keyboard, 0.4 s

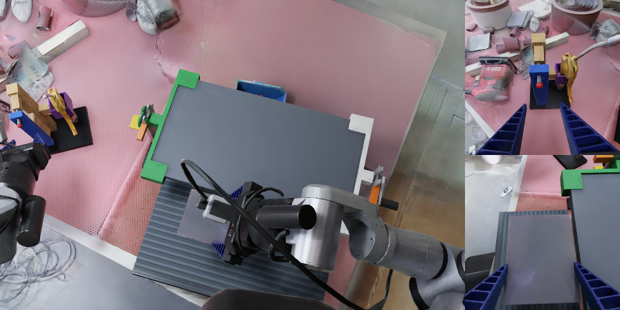R -24 893 157, -59 79 17, 28 0 96, 92. L -446 890 333, -22 58 79, 96 0 28, 50. Camera 1105, 0 95 32, 100 0 0

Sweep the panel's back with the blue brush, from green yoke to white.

R> d5 f28 s34 x41 L> a5 f7 w10 e1
